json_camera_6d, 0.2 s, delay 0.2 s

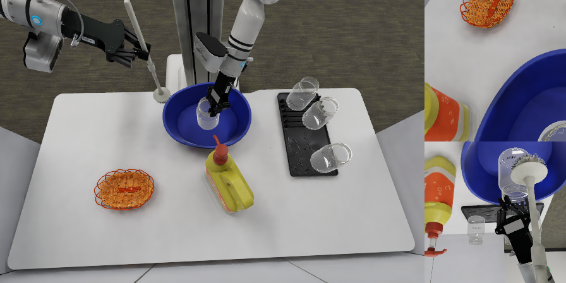R -145 -191 415, 90 20 39, 5 -93 36, 15. L 1 -88 590, -30 65 69, -46 -74 50, 6. Camera 650, 2 -36 -93
{"right": {"position": [-0.145, -0.191, 0.415], "rotation": [-0.435, 0.310, 0.845, 0.045, -0.930, 0.365], "gripper": 0.015}, "left": {"position": [0.001, -0.088, 0.590], "rotation": [-0.837, 0.167, -0.521, -0.456, -0.738, 0.497], "gripper": 0.006}}

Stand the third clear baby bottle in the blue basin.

{"right": {"position": [-0.145, -0.191, 0.415], "rotation": [-0.435, 0.310, 0.846, 0.046, -0.930, 0.365], "gripper": 0.000}, "left": {"position": [0.000, -0.083, 0.603], "rotation": [-0.837, 0.164, -0.522, -0.455, -0.739, 0.496], "gripper": 0.000}}
